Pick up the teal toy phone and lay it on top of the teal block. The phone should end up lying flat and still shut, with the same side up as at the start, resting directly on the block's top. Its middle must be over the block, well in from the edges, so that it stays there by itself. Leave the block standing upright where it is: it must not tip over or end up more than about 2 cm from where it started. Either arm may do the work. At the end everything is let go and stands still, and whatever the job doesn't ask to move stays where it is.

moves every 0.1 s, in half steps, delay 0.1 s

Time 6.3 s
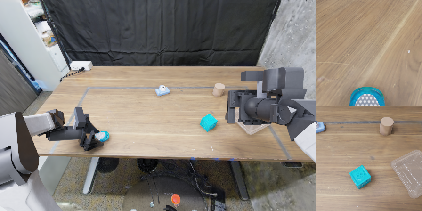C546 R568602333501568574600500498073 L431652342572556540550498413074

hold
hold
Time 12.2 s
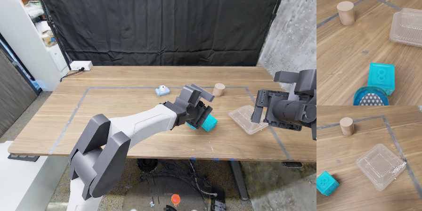C546 R590602329520568571596500473073 L544633354560560553566500425048

L522478505
L515476504
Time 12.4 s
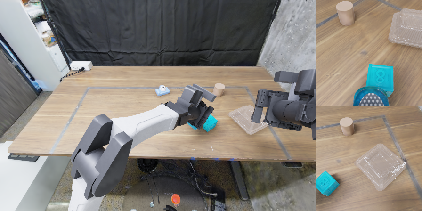C546 R590602329520568571596500473073 L545634354560560553566500425048

L509476505
L509474505
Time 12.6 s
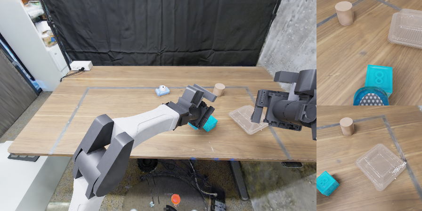C546 R590602329520568571596500473073 L545634354560560553566500425048

L509474505
L510474506504500495490
L509476505504500495490
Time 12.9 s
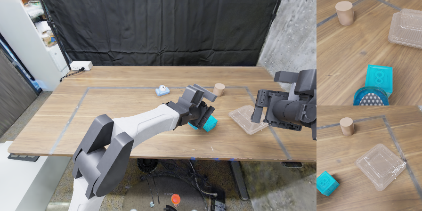C546 R590602329520568571596500473073 L546633354560560553566500425048

L507484504
L503492500
